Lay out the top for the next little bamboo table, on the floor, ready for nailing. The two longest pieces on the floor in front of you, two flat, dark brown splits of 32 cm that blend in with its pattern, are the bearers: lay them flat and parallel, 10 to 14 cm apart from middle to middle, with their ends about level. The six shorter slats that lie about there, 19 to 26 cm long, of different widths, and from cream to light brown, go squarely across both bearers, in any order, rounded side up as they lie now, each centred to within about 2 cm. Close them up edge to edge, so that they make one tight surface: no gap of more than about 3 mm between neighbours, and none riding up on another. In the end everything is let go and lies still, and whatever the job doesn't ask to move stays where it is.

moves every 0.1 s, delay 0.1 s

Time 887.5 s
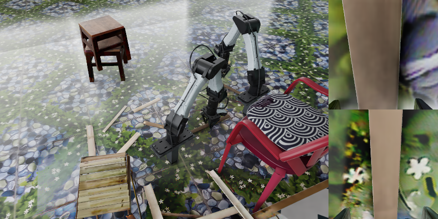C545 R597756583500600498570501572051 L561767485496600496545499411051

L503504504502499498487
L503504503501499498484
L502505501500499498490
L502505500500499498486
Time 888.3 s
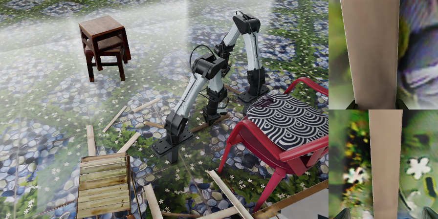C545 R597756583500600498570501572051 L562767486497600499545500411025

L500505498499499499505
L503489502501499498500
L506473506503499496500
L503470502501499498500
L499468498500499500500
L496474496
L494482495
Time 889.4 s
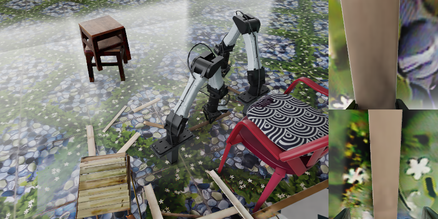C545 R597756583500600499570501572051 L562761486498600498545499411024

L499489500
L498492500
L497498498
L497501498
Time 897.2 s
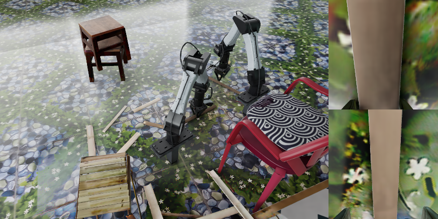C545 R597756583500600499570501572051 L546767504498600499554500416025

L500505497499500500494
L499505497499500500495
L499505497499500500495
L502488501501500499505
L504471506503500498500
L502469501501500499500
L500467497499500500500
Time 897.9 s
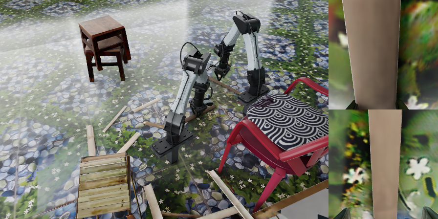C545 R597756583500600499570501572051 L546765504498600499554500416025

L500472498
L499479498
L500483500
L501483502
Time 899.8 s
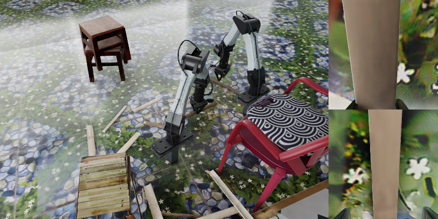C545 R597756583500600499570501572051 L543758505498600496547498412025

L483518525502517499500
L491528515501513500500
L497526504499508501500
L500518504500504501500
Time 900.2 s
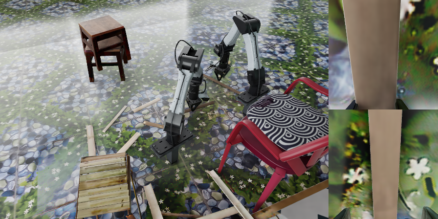C545 R597756583500600499570501572051 L538762510499600497536498407025

L501510506
L501507508
L501508507
L501507506
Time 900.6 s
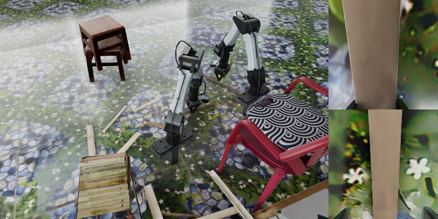C545 R597756583500600499570501572051 L539762510499600498535498406025

L500511505
L499514501
L498511500500500501521
L499506500500500500521
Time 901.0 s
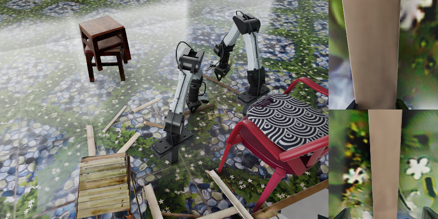C545 R597756583500600499570501572051 L539765511499600498535499406032

L499502501500500500513
L499502500
hold
hold
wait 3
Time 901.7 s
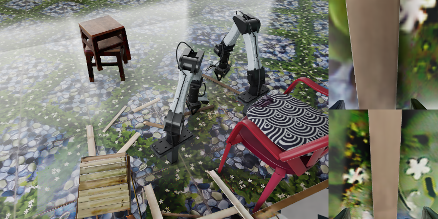C545 R597756583500600499570501572051 L539766511499600498534499406044

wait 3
R500510501 L501485504502500500500
R500519503 L503470507503500499500
R500527503 L499455506
R501535500 L497440507503500499500
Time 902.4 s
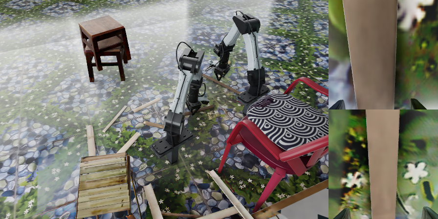C545 R596758584500600500570500572051 L539764511499600498534498406044

R501530500 L477440510503498499500
R501523502 L457449510501496500500
R500517504 L428469512498493501505
R500516503 L414484512497492501505
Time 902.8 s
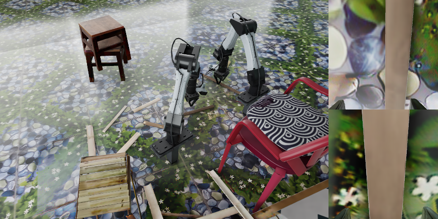C545 R597764583500600499570500571051 L529749516500600501539501408047

R501515501 L410490513497493501507
R501512500 L412493514498494500505
R501510500 L414497514498495500500
R501509500 L416503511496496500500
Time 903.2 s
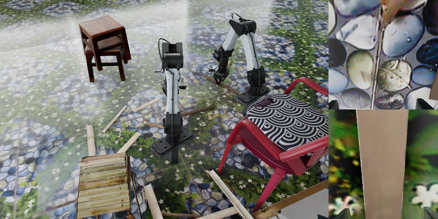C545 R597765584500600500570500571051 L498747525499600502551502414053

R501509499499500499487 L419505508495496500500
R501510499499500499487 L422504508495496499500
R501509499499500499484 L441509504496498499500
R500505500499500500490 L459515499495499499500
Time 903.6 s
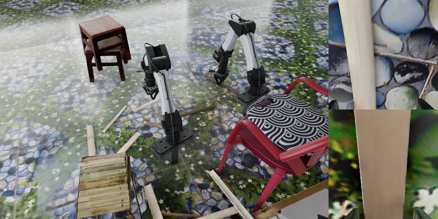C545 R597767583501600499570500571034 L470749532499600502558502419053

R500504500499500500486 L484519492495501498500
R500504499499500500490 L499519491495502498500
R499489503502500501494 L505511493496502498500
R498473507504500502500 L503504496
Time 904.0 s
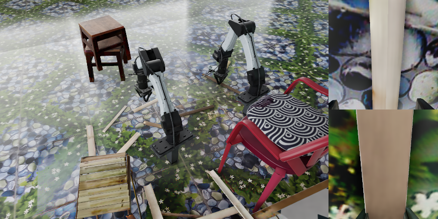C545 R597767584501600499570500571024 L465755530500600498558499419053

R499470502502500501500 L503501497
R501467497499500500500 L503500498
R501473496499500499506 L503500497
R502481495 L503499498
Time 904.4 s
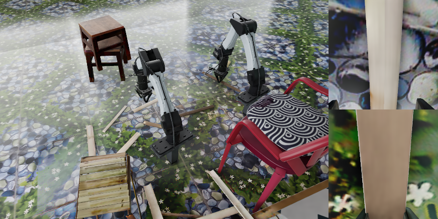C545 R597762584500600500570500571024 L465755530500600498558499419053

R501485497 L503500498
R500485499 L503500498
R499485501 L502500498
R499485501 L502500499
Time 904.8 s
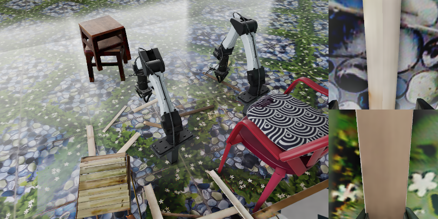C545 R597762583501600498570501571024 L465755530500600497558498419053

R498487501 L502500499
R499491500
R500497498
R500501496
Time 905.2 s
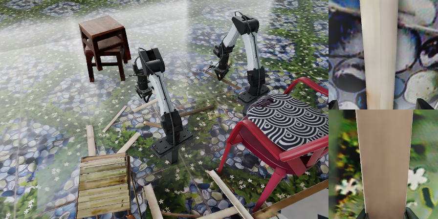C545 R597758584500600500570500571024 L465755529500600497558497418053

R500501497
hold
hold
hold
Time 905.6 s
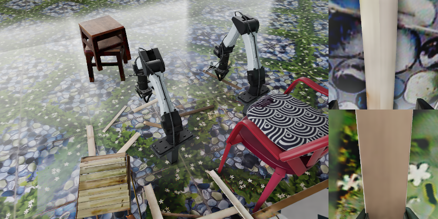C545 R597758583501600499570500571024 L465755529501600497558497418053

R492496496500497501500
R484491491500493501500
R465486478500483501500
R447483467500475501500
R435488458500468501500
R432494454500466500500
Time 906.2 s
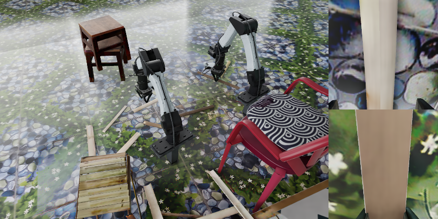C545 R579754573501600500548500588024 L465755529501600497558497418053

R434499454499466500500
R435500455499467500500
R433500459500467501500
R432503459500467500500
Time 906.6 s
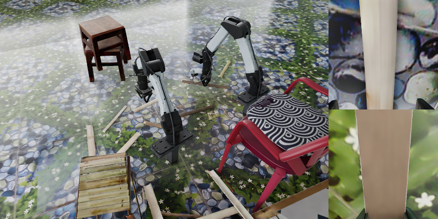C545 R559752560499600501517499599024 L465755529501600497558497418053

R435508456499466498500
R437509454498466497500
R451522461498471496500
R463534468498475496500
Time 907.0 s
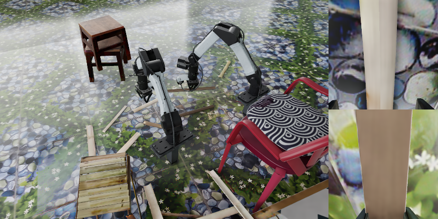C545 R535752546497600502480498598024 L465755529501600497558497418053

R483539481498485496500
R494538490499491496500
R497524498499496499500
R493513502
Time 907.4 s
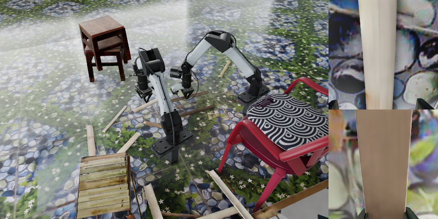C545 R533762540503600500468501595024 L465755529501600497558497418053

R492507503
R493507502
R493507501
R494507501
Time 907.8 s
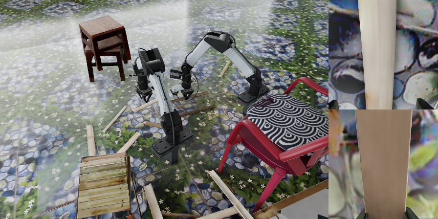C545 R531763541501600500467500594024 L465755529501600497558497418053

R496511500
R499514499
R501511499500500499521
R500506499500500500521
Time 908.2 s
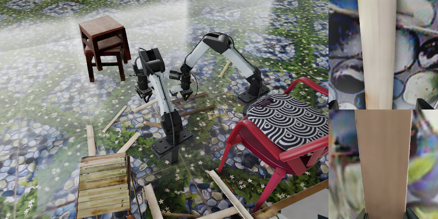C545 R531766541501600500467500594032 L465755529501600497558497418053

R499502500500500500513
hold
hold
hold
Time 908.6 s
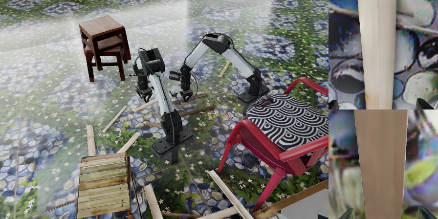C545 R530766541500600501467500594045 L465755529501600497558497418053

R501502499
R501502499
R502501500
R502501500
hold
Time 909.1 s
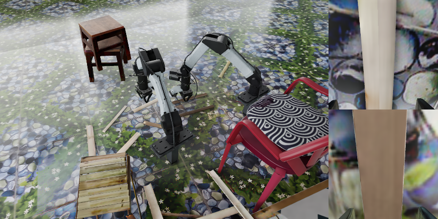C545 R530766541501600500467500594045 L465755529501600497558497418053

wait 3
R498486500500500501500 L505511506501501500500
R494472502501500503500 L510521511
R495455503501501503500 L510529510
R495438505501503504500 L507535506
R500428516501513504500 L501528504500499500496
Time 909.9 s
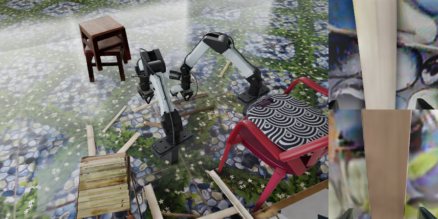C545 R531760541502600500467500594045 L469762530501600496555496417053

R508427525501524503500 L496518505
R518443539500538501500 L495513506
R525457547499547500500 L495513506
R527474549499553499506 L496512505
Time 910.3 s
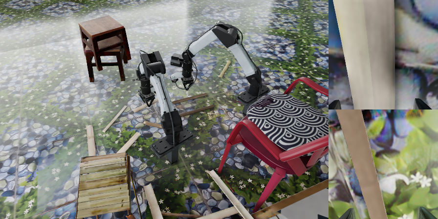C545 R534743551500600501495499600045 L469766531501600497555497417050

R527484549499555500506 L496509504
R523488548500555501506 L496506504
R521491549501555501500 L496506503
R520493549501556501500 L497506503500498500490
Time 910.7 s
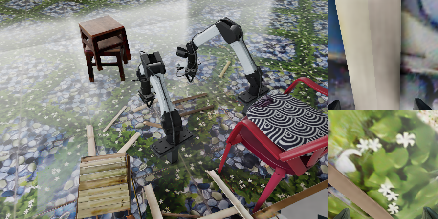C545 R544741568501600500548499588053 L469767531501600497555497417050

R521497549500556501500 L496507503500498500490
R523499547499555500500 L497507501500498500486
R523499545499554500500 L499507498499498500491
R516498534499544500500 L501507496499499500486
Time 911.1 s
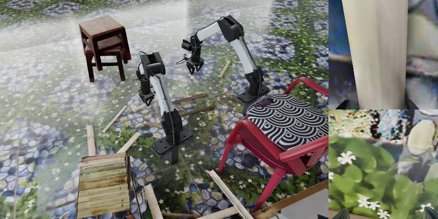C545 R551740584501600500587499550053 L468767533500600499556499417032

R511498524500534500500 L502506495498500499490
R505498510499520500500 L501487498500500500494
R502498503499512500500 L499468502502500500495
R500498500500506500500 L501468498500500500495
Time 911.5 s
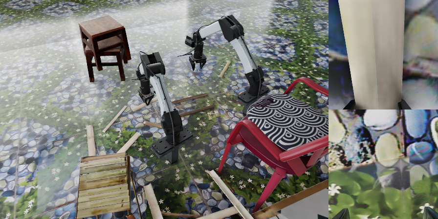C545 R554740590501600500597499525053 L468767534499600499556500417028

R499498501500504500500 L503468493497500499505
R499498502 L502469496
R499498502 L500472499
R499498501 L498473503
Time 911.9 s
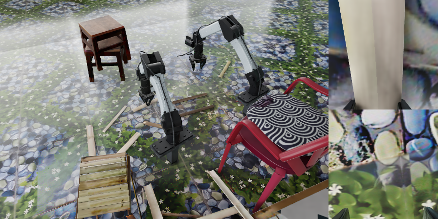C545 R554740590501600499597499522053 L469765530501600494556494417028

L497473506503500501500
L497473507504500501500
L497475508504500501500
L498482506503500501500
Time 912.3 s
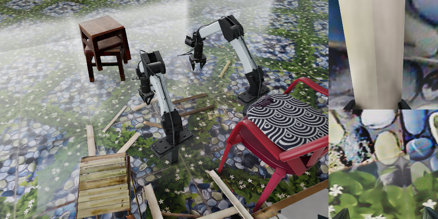C545 R554740590501600499598499521053 L468759532500600497556497417028

L500493501
L501502498
L501505497
L501505498
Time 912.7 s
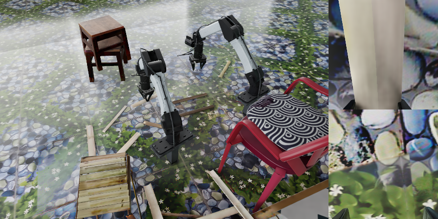C545 R554740590501600499598499521053 L468757532500600498556498417028

L501505498
L501504498
L501504498
L500504498
L500504499
L500503500
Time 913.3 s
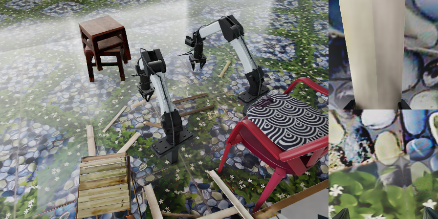C545 R554740590501600499598499521053 L468758532500600497556497417028

L500503500
L509499500500496500500
L517494499500491500500
L537489498500480500500
L556481503502471501500
L570476509505463502500
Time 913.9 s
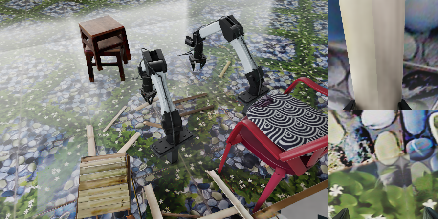C545 R554740590501600499598499521053 L477760527502600491567492426028

L574476514507457503500
L572481513507453503500
L569487510506450503500
L569489508505448503500
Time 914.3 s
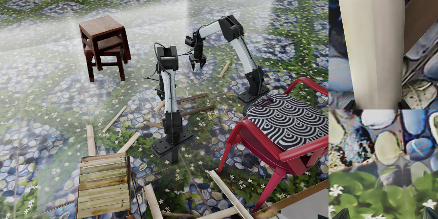C545 R554740590501600499598499521053 L503757527500600493589497455028

L571488508505447502500
L572487509506448502500
L572487508506448502500
L560499509505454502500
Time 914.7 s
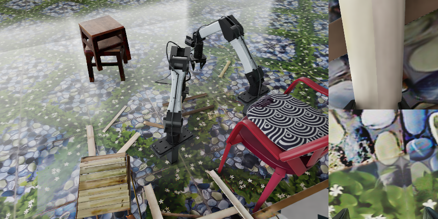C545 R554740590501600499598499521053 L527757525499600493600501499028

L548511510504460502500
L526520509503471502500
L509526506501480502500
L499517506502488502500
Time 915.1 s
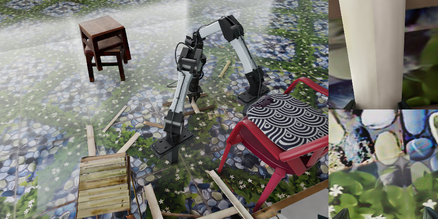C545 R554740590501600499598499521053 L541761525500600495596501528028

L498507510503493501500
L499500511504496501500
L498500510503498501500
L498504509503499501500
